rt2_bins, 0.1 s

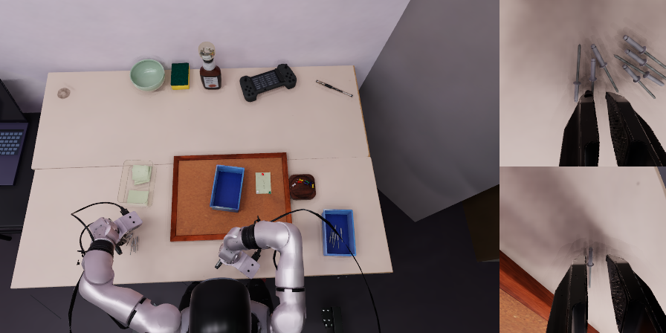R 180 -1 19, -1 0 -100, -82 57 0, 15. L 244 349 17, -3 0 -100, -78 -63 2, 9. Camera 67 -46 1130, 35 -2 -94, -3 -100 1

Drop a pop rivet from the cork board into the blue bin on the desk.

0 128 128 127 128 128 128 204 128 128 127 128 128 128 228
